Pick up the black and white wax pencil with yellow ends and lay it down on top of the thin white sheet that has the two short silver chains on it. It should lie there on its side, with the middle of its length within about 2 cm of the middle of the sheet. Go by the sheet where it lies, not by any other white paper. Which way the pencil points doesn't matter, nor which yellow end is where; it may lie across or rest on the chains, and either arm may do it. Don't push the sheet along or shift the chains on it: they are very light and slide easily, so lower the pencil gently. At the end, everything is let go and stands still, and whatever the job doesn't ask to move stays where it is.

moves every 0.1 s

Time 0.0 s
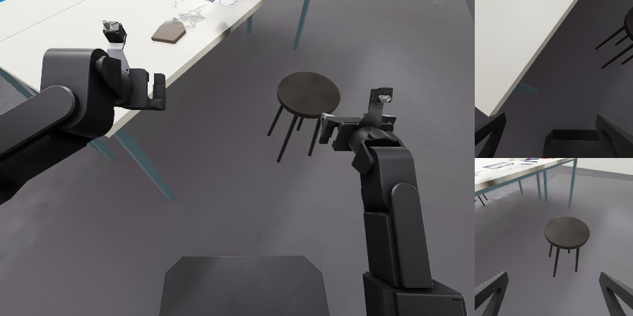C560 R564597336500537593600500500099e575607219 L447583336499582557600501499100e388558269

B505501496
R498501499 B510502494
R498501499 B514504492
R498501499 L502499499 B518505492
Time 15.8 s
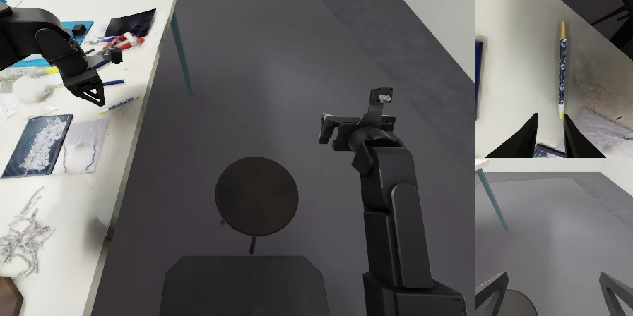C560 R564597336500537593600500500099e575607219 L409601352501600499556499417028e388528283

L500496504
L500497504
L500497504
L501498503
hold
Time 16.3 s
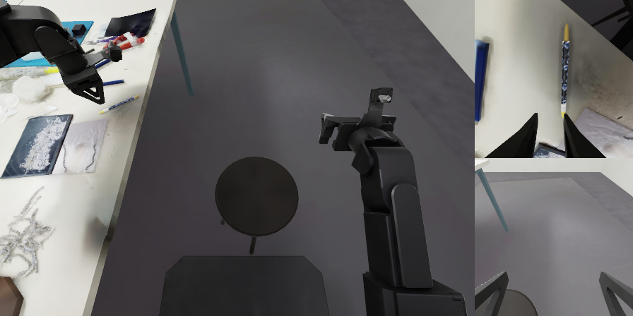C560 R564597336500537593600500500099e575607219 L409600352501600500556499417028e389528284

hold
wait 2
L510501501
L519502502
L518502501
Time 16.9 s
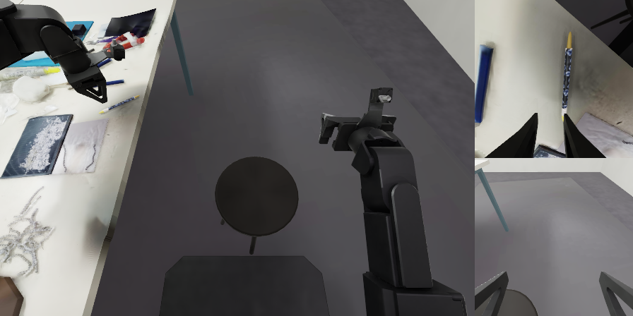C560 R564597336500537593600500500099e575607219 L412601354500600501558500418028e390528285

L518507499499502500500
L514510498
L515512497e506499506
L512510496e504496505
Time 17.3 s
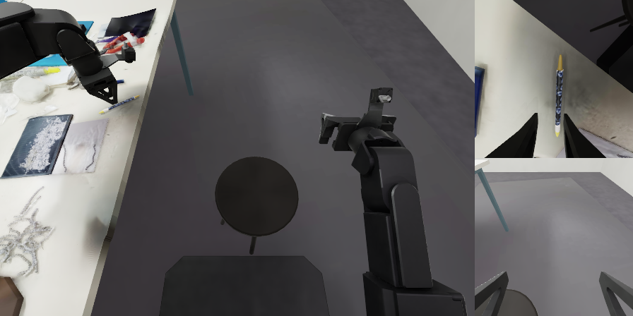C560 R564597336500537593600500500099e575607219 L416604354500600500558500418028e392528287

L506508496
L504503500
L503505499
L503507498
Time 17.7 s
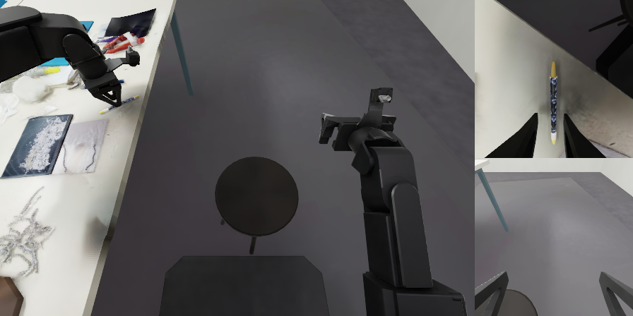C560 R564597336500537593600500500099e575607219 L418605354501600500557500418028e393528288

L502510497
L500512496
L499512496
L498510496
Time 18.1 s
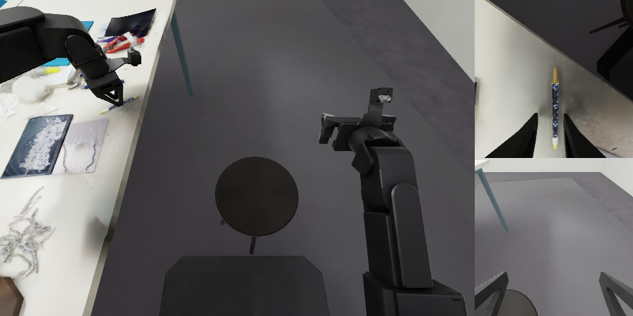C560 R564597336500537593600500500099e575607219 L418605355501600502557501418028e393528288

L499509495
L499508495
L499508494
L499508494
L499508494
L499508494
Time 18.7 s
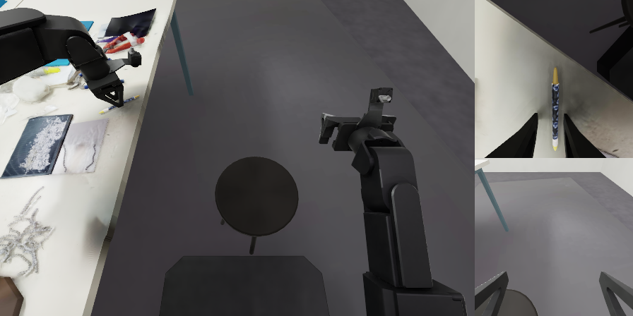C560 R564597336500537593600500500099e575607219 L418606355501600501557501418028e393529288

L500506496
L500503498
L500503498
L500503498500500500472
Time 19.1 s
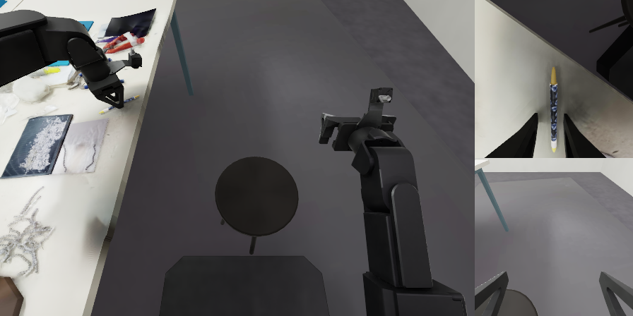C560 R564597336500537593600500500099e575607219 L418607355501600501556500417022e393529288

L500503498500500500472
L499503497500500500485
L499503497
L499503497
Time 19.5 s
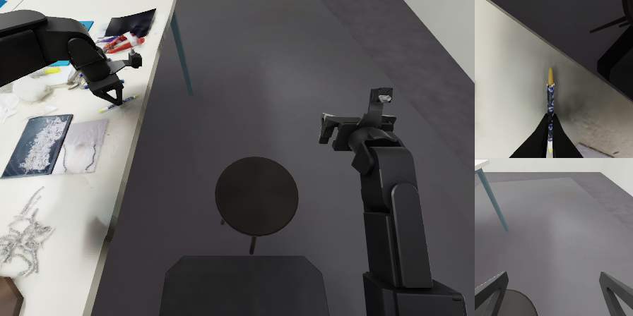C560 R564597336500537593600500500099e575607219 L418607355501600501557501418004e393529288

L499503497
L497491493499494500496
L495479490499488500496
L496474485501485498496
L492473484502483498496
